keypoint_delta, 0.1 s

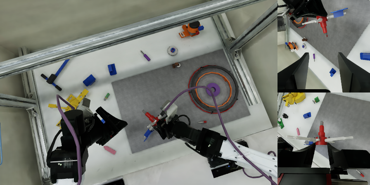R 88 831 22, -67 63 40, 68 28 68, 43. L -73 693 6, 47 77 44, -60 64 -48, 59. Camera 956, 0 98 19, 100 0 0

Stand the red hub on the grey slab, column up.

R506479511497475510431451457 L504499512558481467531480475
